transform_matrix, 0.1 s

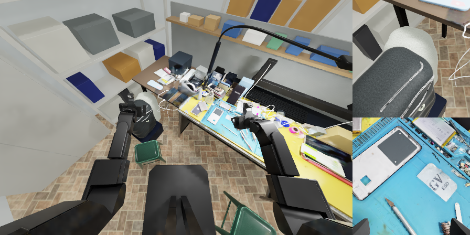R 511 -353 149, 66 3 -75, 13 -99 7, 64. L 602 283 162, 84 12 -52, 3 -98 -17, 99. Base. Camera 220 27 675, 50 -1 -87, 0 -100 0
right matrix: 0.740 0.131 0.660 0.511 0.147 -0.989 0.031 -0.353 0.656 0.074 -0.751 0.149; gripper: 0.064
left matrix: 0.537 0.028 0.843 0.602 -0.132 -0.984 0.117 0.283 0.833 -0.174 -0.525 0.162; gripper: 0.099
base: 0.000 0.000 0.000

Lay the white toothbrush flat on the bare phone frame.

right matrix: 0.772 0.160 0.615 0.490 0.161 -0.985 0.055 -0.370 0.615 0.056 -0.787 0.147; gripper: 0.055
base: 0.000 0.000 -0.001
